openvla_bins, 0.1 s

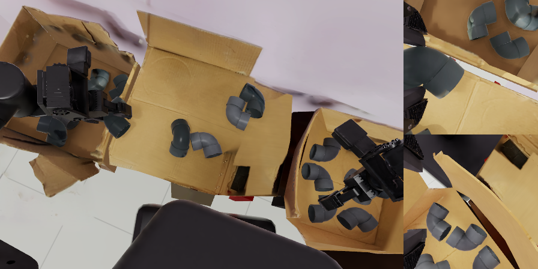R 341 152 696, -11 39 92, 83 -46 30, 80. L -257 -49 788, 13 17 98, 99 -13 -10, 60. Camera 864, 0 -24 -97

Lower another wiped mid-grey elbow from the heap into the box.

118 123 128 132 130 131 248 122 129 129 127 126 126 57
